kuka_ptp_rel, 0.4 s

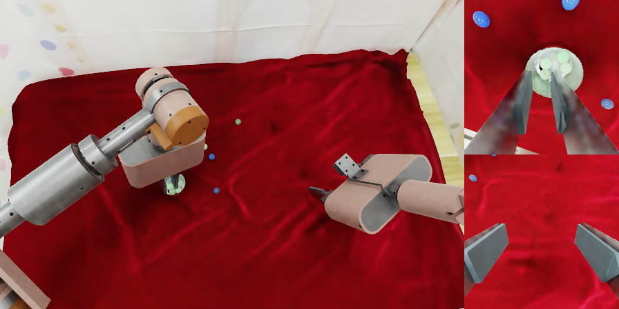R joints 116 -88 -108 -105 19 100 -11, 433 -142 113, 40 30 -87, 61 -79 1, 67. L joints -127 -93 146 -75 -33 109 -83, 458 168 44, -17 9 -98, 42 -89 -15, 17. Camera 258 61 695, 37 -4 -93, -4 -100 2

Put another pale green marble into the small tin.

R: GRIP(67.7)
L: PTP_REL {A1 -4.07, A2 -3.37, A3 -0.76, A4 6.65, A5 -0.55, A6 -0.80, A7 1.61}
L: GRIP(23.6)
